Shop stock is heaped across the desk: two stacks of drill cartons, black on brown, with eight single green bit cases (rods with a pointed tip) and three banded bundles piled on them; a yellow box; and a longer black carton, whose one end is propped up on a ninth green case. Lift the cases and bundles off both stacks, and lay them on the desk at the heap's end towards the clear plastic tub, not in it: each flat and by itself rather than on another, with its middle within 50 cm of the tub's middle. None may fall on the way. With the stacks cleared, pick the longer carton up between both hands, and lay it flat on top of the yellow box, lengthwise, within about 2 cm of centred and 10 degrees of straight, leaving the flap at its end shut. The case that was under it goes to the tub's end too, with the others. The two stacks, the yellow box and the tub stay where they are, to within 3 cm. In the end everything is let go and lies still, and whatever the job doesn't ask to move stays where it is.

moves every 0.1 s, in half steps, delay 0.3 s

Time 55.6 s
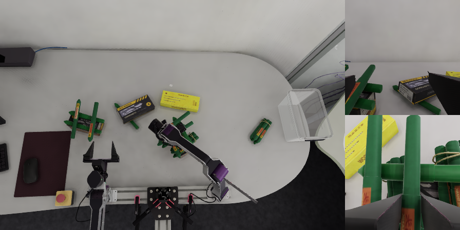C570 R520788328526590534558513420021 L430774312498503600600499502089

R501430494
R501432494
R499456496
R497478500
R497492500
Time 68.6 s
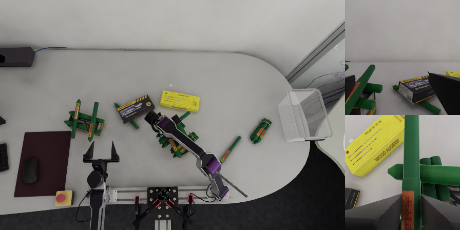C570 R514787338524591535562513423021 L430774312498503600600499502089

R504430492
R503454493
R500476497
R500490497
R500492497
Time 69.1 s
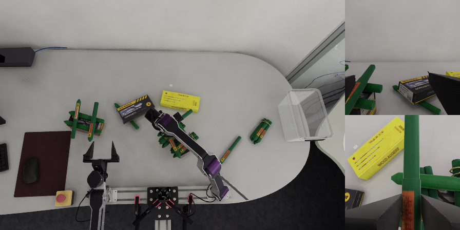C570 R515774336524591535562513423021 L430774312498503600600499502089

R500492497
R500492497
R499494498
hold
hold
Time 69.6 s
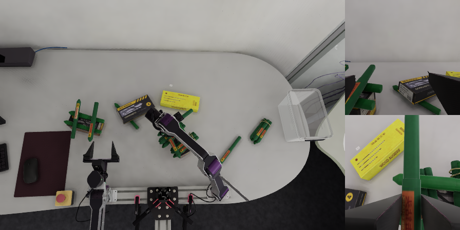C570 R515774336524591535562514423021 L430774312498503600600499502089

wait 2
R526502513499498498490
R552504529498496497490
R555504529
R558506530500500500490
R560508533499496498490
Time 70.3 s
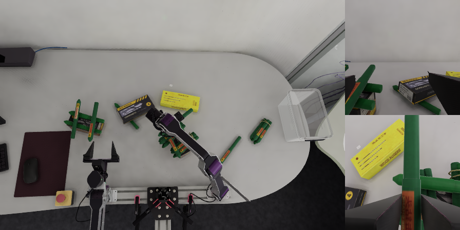C570 R519774338524591535565512425021 L430774312498503600600499502089

R569508539499498498490
R572510540499498498490
R571512538499498498490
R570512536499498498490
R570512536
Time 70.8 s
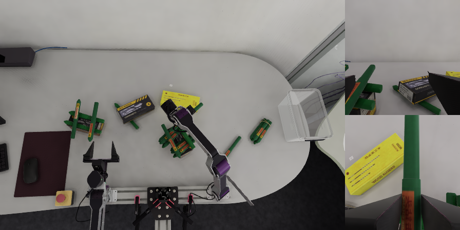C570 R533776346524591534568509427021 L430774312498503600600499502089

R571512538499498498490
R571512538
R569512539499498498490
R569514539
R569516539499498498490
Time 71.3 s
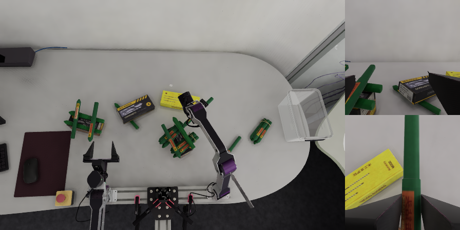C570 R549778354525591533571506430021 L430774312498503600600499502089

R571518538498498497490
R572520540496498498490
R571518541499498498490
R568524540500498500490
R564532538499498498490
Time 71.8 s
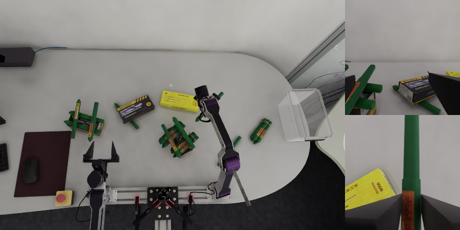C570 R565781363525591532575503433021 L430774312498503600600499502089

R563538536499498498490
R554552531
R547562525499500498490
R541568520496498498490
R533576516
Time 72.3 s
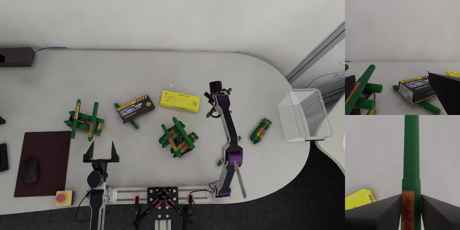C570 R579788371525591533577502436021 L430774312498503600600499502089

R529580514
R527580510499498498490
R520576508
R514566502
R508556501
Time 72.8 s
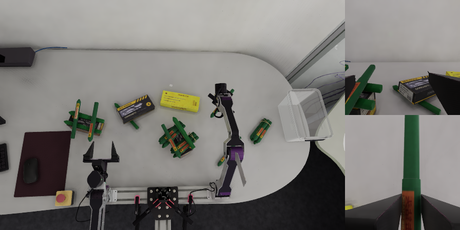C570 R586804375525591532578500437021 L430774312498503600600499502089

R508544501
R507536503
R506524501
R503520500
R504518502
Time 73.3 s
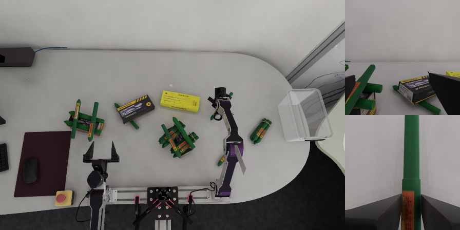C570 R588816376526591532578500437021 L430774312498503600600499502089

R504520502
R503520500
R503514500
R503514500
R504514502
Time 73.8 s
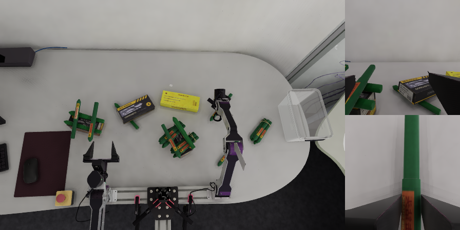C570 R588819376526591532578500437021 L430774312498503600600499502089

R504512502
R503508500
R504504502
R504502502
R504502502
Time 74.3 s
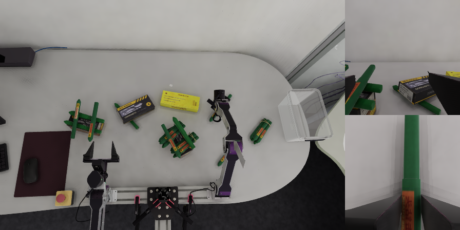C570 R588821376525592531578500437021 L430774312498503600600499502089

R504502502
R504502502
R504502502
hold
hold
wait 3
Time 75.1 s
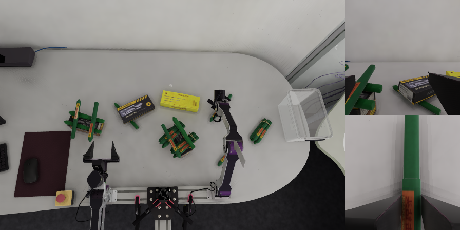C570 R589822376526591532578500437021 L430774312498503600600499502089

R498500501500500500514
R500500500498500501513
R500500500500500500511
hold
R498502497
R498502497
R497482495
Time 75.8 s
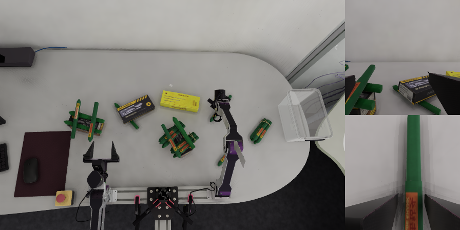C570 R589821377525591533578501437033 L430774312498503600600499502089

R497462492
R488428486498496501500
R479406481500492500500
R466410473502486499500
R457426464502482499500
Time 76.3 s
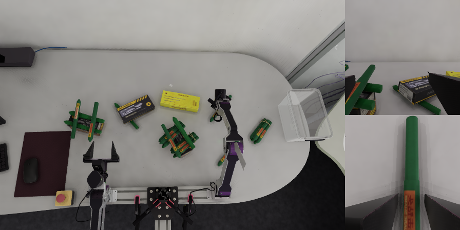C570 R588816375525592531578500438033 L430774312498503600600499502089

R453444455498480501507
R453452450498480501507
R453454450498480501500
R450454450498478501500
R450458450497478500500
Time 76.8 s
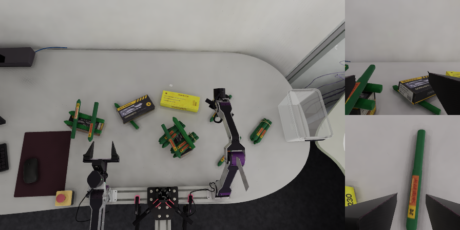C570 R580799368521591536586500449039 L430774312498503600600499502089

R449460448499476498500
R446466445500476500500
R446468441498476501500
R447472442497476500500
R445478443497474500500
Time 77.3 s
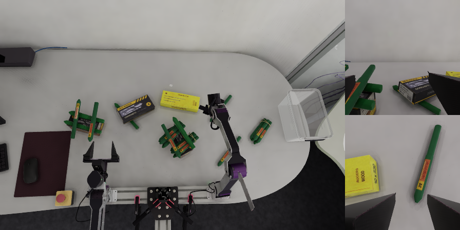C570 R568789357514591539594500466039 L430774312498503600600499502089

R443484440497472500500
R444486439497474500500
R444488439498474501500
R444490439498472501500
R446492438497474500500
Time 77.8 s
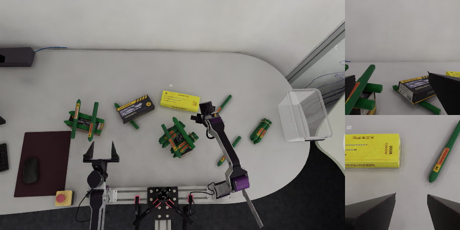C570 R555784345506591541599500487039 L430774312498503600600499502089

R444490439499474498500
R444490439499472498500
R446490441499472498500
R447490439497474500500
R446488441497474500500
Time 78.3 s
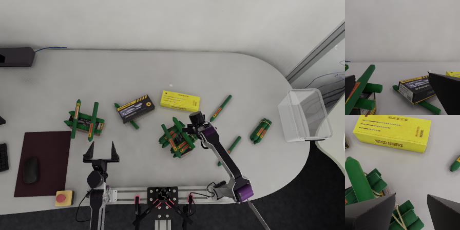C570 R542781332496591542600501509039 L430774312498503600600499502089

R447488439498474497500
R446486441499472498500
R449486445499474498500
R458486454499480498500
R468490462499484498500
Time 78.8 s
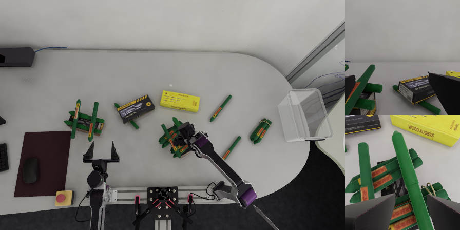C570 R529778319488591539595500531039 L430774312498503600600499502089

R475500471499488498500
R478508479499490498500
R481512484499492498500
R485512486499494498500
R488512486499494498500
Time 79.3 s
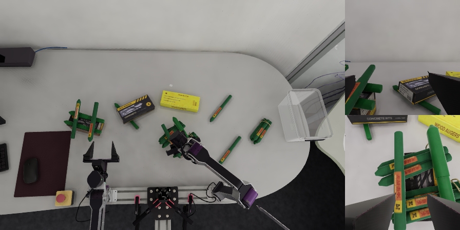C570 R520776312482591537590500543039 L430774312498503600600499502089

R493510493
R496514498
R497518500
R497522500
R499518498
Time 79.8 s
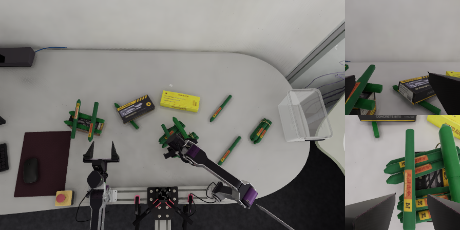C570 R517777310480591537589501547039 L430774312498503600600499502089

R500512497
R502506496
R500504497
R500504497
R500506497
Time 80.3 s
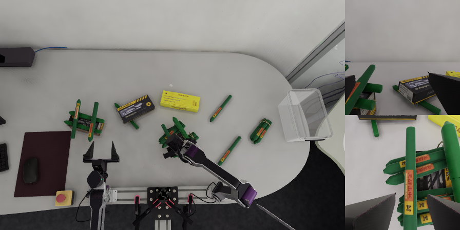C570 R517779311480591537589500547039 L430774312498503600600499502089

R500506497
R500504497
R500504497
R500506497
R502506496
R502504496
R500504497
R500504497
R500522500
R497538502498498497500
R499556506
R497562507
R501552504
R501542502
R501530502
R503526500
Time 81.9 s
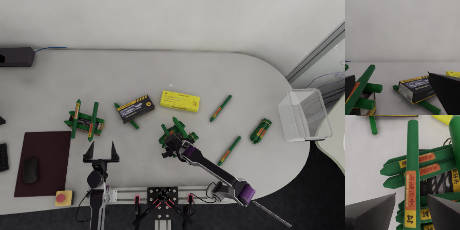C570 R515788313480591537588500547039 L430774312498503600600499502089

R503516498496500498461
R503510498497500500461
R502506499499500498475
R503506498499500498480
R503506498498500497480
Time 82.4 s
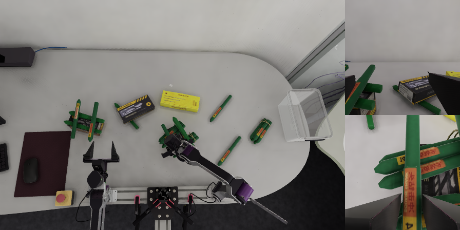C570 R515792313480591536588501547021 L430774312498503600600499502089

R503506498499500498480
R503494498
R504480495
R507460493
R505438494
R504430495
R505432494
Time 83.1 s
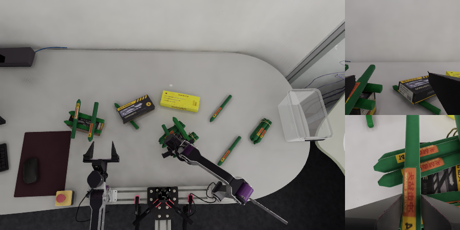C570 R516790312482592535588499547021 L430774312498503600600499502089

R504458495
R500478497
R499494498
R500496497
R500496497
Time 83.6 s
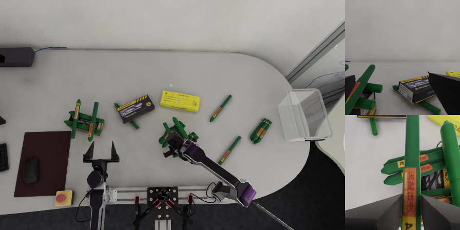C570 R517779312481591536588500547021 L430774312498503600600499502089

hold
R499496498
hold
hold
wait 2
R530500494500510500490
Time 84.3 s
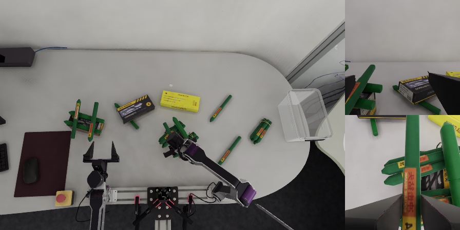C570 R517779312481591536588500548021 L430774312498503600600499502089

R561500489500520500490
R559500490500518500490
R562502490500520500490
R569504490500524500490
R578506486502526499490
R578506486502526499490
R580506485500526500490
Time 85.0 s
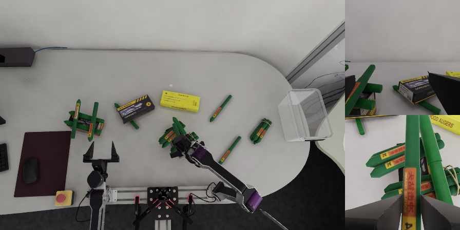C570 R530779309486592537594500533021 L430774312498503600600499502089

R578506486500526500490
R578508486502526499490
R580510485502528499490
R580510485500528500490
R580510485500528500490
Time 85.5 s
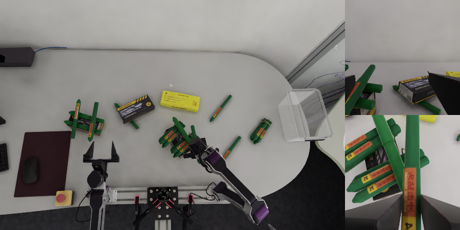C570 R548781306495592540599500514021 L430774312498503600600499502089

R580510485500526500490
R577510484500526500490
R577514484503528500490
R577518484502528499490
R574518484500526500490
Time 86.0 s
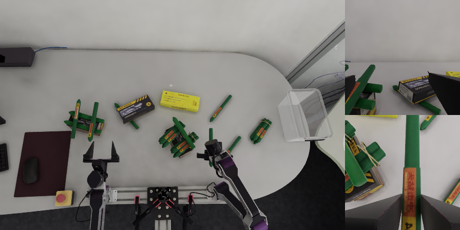C570 R566783302504592540600500492021 L430774312498503600600499502089

R571522486501526502490
R574528487503528500490
R574530487500528500490
R571536486500528500490
R570540487500528500490
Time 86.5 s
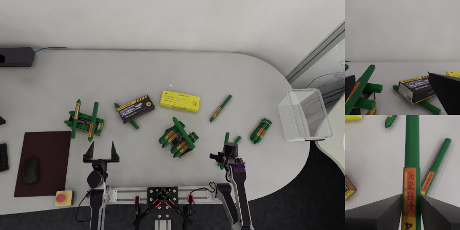C570 R583787299511592539596500473021 L430774312498503600600499502089

R566542485500526500490
R563546485498524501490
R563552485498524501490
R560552484498522501490
R556556485497522502490
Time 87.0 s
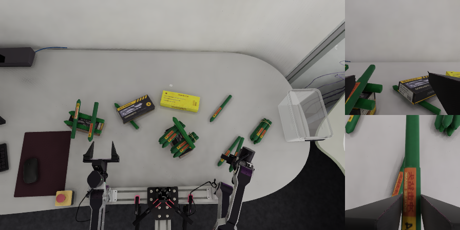C570 R599795296519591537589500455021 L430774312498503600600499502089

R553560485498522504490
R548562485498518504490
R528542488497512502490
R513540491497506502490
R509540496
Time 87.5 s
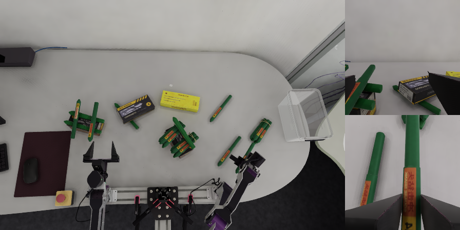C570 R613807294525591534581500441021 L430774312498503600600499502089

R508544494498504501490
R503540493
R502532496
R502522496
R500518497
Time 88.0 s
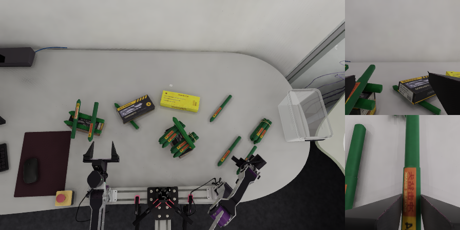C570 R615815293526591532579499438021 L430774312498503600600499502089

R499518498
R499520498
R498520497
R498518497
R499516498
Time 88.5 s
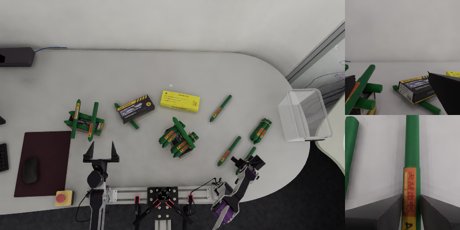C570 R616819293526591532578500438021 L430774312498503600600499502089

R499510498
R499506498
R499504498
hold
hold
